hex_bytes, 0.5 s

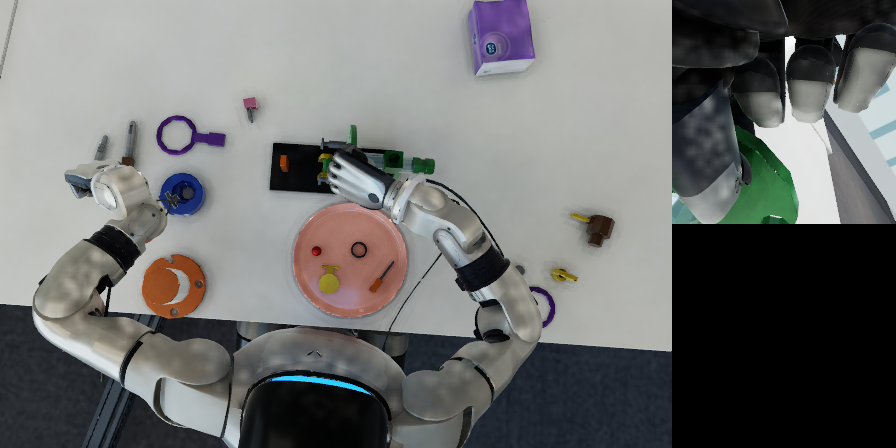R 23 769 192, 1 68 74, 99 7 -8, 9, tips -9 -87 121, -11 -108 121, -1 -82 78, 13 -84 73, 29 -88 66. L -355 828 140, 1 96 -29, -68 22 70, 29, tips 20 69 134, 19 111 132, 20 80 83, 32 82 74, 44 86 63. Camera 899, 0 99 12, 100 0 0

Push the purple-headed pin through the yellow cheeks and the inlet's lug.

800800800800800800FFF8008008008008008008008008008008008008008008007B97CD91388292F7A2AE3800800800800800800800800800800800800800800800
